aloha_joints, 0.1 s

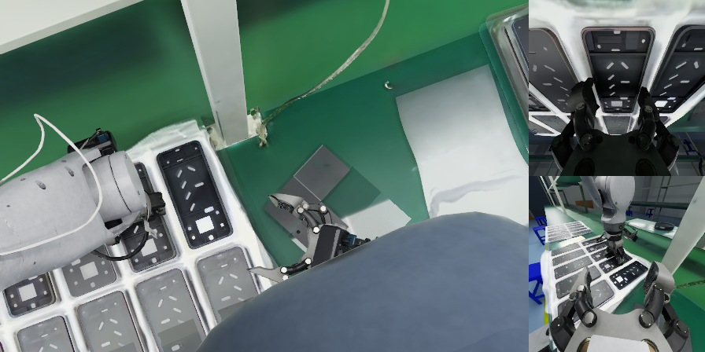R joints -109 -62 61 -105 -88 -15 -22, 273 -4 168, 61 79 0, 79 -61 0, 95. L joints -7 -78 58 -79 -70 25 -17, 381 159 23, 0 -1 -100, 0 -100 1, 71. Camera 188 24 1068, 17 -7 -98, -38 -93 0
[-0.126, -1.360, 1.016, -1.379, -1.218, 0.439, -0.302, 0.59, -1.897, -1.082, 1.064, -1.832, -1.541, -0.267, -0.387, 0.79]

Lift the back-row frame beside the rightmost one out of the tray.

[-0.143, -1.351, 1.017, -1.401, -1.218, 0.444, -0.301, 0.25, -1.897, -1.082, 1.064, -1.832, -1.541, -0.267, -0.387, 0.80]
